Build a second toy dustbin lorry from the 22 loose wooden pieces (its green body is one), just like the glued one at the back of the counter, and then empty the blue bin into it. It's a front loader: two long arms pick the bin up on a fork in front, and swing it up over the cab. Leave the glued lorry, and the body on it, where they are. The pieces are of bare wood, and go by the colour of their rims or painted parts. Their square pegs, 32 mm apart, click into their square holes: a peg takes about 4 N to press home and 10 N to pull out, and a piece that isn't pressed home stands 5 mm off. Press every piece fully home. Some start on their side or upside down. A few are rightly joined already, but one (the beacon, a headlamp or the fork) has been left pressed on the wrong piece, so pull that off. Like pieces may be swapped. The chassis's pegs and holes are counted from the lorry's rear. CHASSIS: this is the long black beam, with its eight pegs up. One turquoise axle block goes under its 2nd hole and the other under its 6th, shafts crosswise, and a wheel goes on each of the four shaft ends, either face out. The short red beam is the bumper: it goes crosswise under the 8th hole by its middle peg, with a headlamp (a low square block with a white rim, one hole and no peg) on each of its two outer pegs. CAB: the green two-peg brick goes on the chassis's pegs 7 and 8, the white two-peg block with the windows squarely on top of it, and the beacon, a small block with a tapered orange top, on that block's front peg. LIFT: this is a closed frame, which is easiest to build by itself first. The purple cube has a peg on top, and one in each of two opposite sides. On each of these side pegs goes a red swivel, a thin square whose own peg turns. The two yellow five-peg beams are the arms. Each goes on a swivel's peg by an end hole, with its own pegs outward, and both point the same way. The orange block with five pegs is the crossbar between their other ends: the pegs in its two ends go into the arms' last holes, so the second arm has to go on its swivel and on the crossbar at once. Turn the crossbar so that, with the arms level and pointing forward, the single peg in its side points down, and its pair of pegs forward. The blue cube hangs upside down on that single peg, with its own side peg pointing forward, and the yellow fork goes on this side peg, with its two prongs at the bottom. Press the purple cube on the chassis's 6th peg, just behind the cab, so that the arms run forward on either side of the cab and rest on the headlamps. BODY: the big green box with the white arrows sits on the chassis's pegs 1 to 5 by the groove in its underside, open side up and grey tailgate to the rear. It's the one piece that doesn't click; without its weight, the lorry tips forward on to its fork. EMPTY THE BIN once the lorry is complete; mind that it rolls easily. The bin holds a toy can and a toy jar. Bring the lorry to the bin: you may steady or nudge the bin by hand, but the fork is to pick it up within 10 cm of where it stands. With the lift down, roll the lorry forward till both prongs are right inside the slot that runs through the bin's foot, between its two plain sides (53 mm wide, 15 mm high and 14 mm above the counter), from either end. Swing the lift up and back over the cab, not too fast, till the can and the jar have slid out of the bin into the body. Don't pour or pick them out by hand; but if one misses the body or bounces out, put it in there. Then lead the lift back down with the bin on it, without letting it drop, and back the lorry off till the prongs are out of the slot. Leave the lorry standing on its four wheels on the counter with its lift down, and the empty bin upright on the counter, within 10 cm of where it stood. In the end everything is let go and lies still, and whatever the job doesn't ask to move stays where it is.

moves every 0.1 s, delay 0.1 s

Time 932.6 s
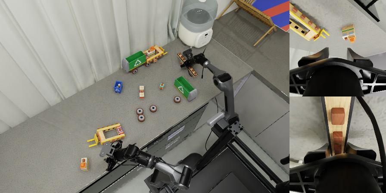C558 R586812523475586545412499453031 L454771327437575521469500405041

R497500501
R498500501
R498500500
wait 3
R499494500
R499489499
R499483499
R499478499
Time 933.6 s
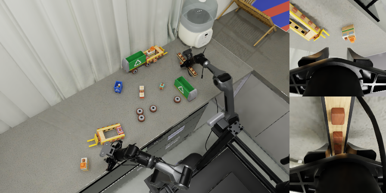C558 R586811523475586544412499452031 L454771327437575521469500405041

R499479500
R500482501
R500485501
R500486501
R500486501
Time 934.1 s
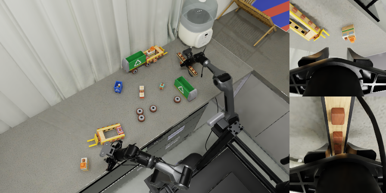C558 R586810523475587543412499452031 L454771327437575521469500405041

R500487501
R500488501
R500489501
R500491501
R500494500
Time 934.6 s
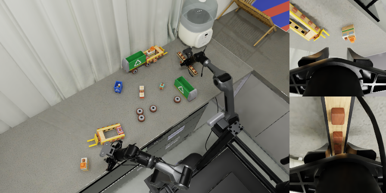C558 R585807523475586544412499452031 L454771327437575521469500405041

R501498500
hold
hold
hold
R494480496499497501490
R488460491499493503490
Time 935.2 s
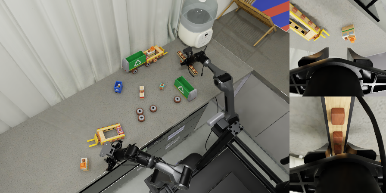C558 R585805523475586544413499452031 L454771327437575521469500405041

R475449483499489506490
R463448476500486508490
R459461473499487508490
R459474473498488507490
R460481474498489507490
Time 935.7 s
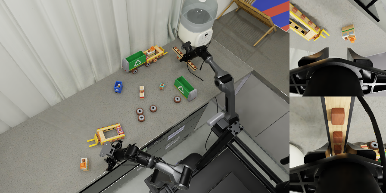C558 R571786514459583538423491437031 L454771327437575521469500405041

R473489483498492505490
R473490484499493505490
R469489481499492506490
R462488477499491507490
R470491482499493506490
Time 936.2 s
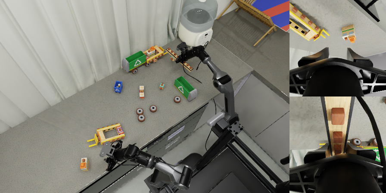C558 R562782508452581534429487430031 L454771327437575521469500405041

R469492481499492506490
R466493479499491507490
R461493477499490508490
R469494482499493506490
R467496482499493507490
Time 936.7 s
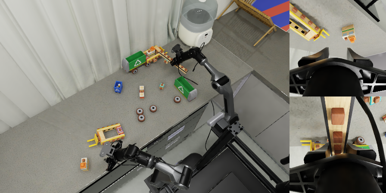C558 R550779500444578527439483422031 L454771327437575521469500405041

R463499480499492508490
R459502479498490509490
R468503485498493507490
R466509484498493507490
R463511483498492507490
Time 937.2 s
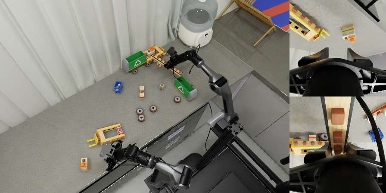C558 R538778492436574520450479416031 L454771327437575521469500405041

R458513479498490508490
R458521478497489508490
R460524479497490509490
R464526481496491508490
R474522487496494506490
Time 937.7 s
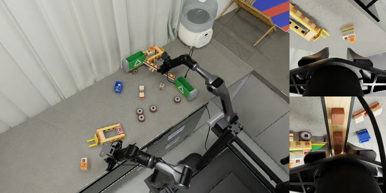C558 R525784484428569510464476410031 L454771327437575521469500405041

R481521491496496505490
R486520494497497505490
R488520495497498505490
R490519495496498505490
R491516495496498504490
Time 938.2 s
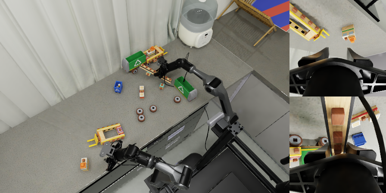C558 R521791482426567506470475408031 L454771327437575521469500405041

R491514495496499504490
R492513496496499503490
R492513495495499503490
R492513494495499503490
R493511495495500503490
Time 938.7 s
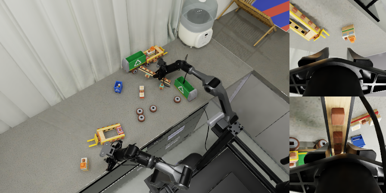C558 R520795482425566504473475407031 L454771327437575521469500405041

R494508495495500503490
R495506495495501503490
R495505495495501503490
R495505495495501502490
R495503495496500502490
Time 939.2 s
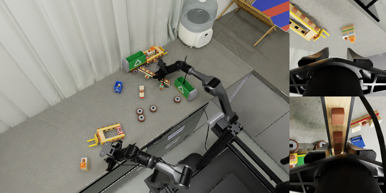C558 R519796481424565504473474407031 L454771327437575521469500405041

R496503496496500502490
R497503497497500501490
R499502498
hold
hold
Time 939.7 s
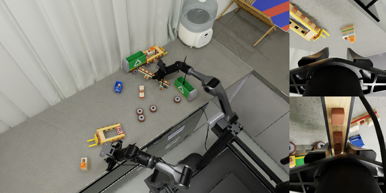C558 R518797480423564502474471408031 L454771327437575521469500405041

hold
R500504499
R500507499
R500509500500499499490
R500509501
R500508501
R500508501
R500507501
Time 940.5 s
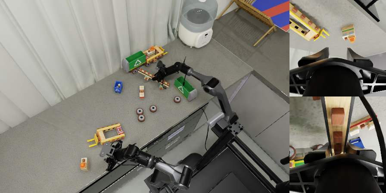C558 R518801480424565501474470408031 L454771327437575521469500405041

R500505501
R500503501
hold
hold
hold
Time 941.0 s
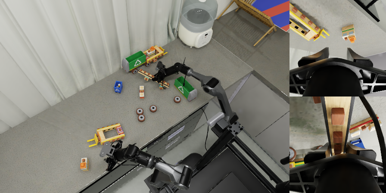C558 R518802480424564501474471408031 L454771327437575521469500405041

R498500499
R496500498
R494500497
R493498497
R493497498
R493497498
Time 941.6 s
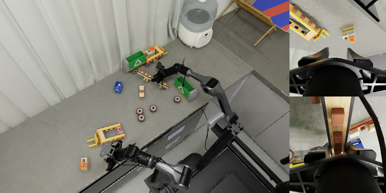C558 R517803479424565500474470408031 L454771327437575521469500405041

R495497499
R496496500
R496500501503500494490
R496502501506500489490
R497506500508500485490
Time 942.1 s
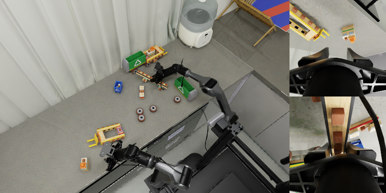C558 R515804479428569503472475407031 L454771327437575521469500405041

R497507498509500484490
R498508498509501483490
R499509500509501483490
R501508502510502483490
R502508503510502483490
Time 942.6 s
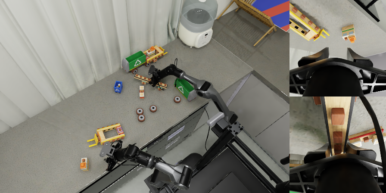C558 R512808476444582508471490405031 L454771327437575521469500405041

R502504503508498488490
R503500501506494493490
R506499507504500497490
R508498512504506498490
R509498515503510498490
